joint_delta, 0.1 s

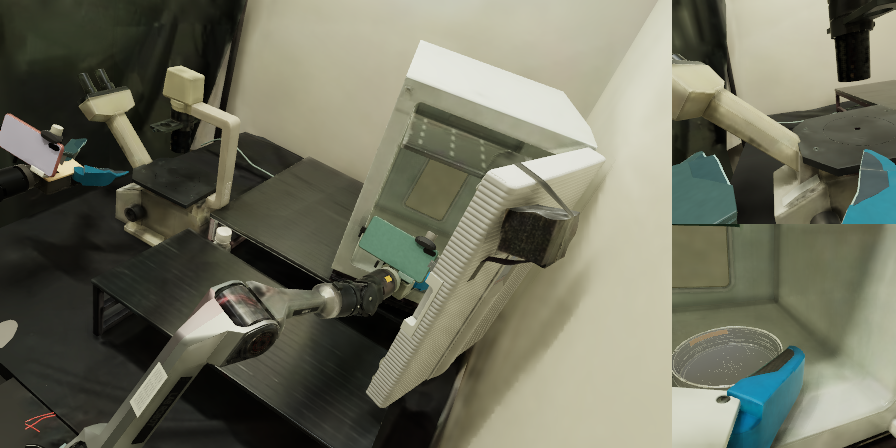R joints -22 124 -100 -33 -17 171, 674 -531 258, 95 -29 -9, -29 -96 -1, 108. L joints -2 87 -36 0 -49 148, 507 238 229, 100 -8 4, -7 -99 -14, 143. Camera -241 -538 822, 83 21 -52, 40 -87 28

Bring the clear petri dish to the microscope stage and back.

R500492485486506517494
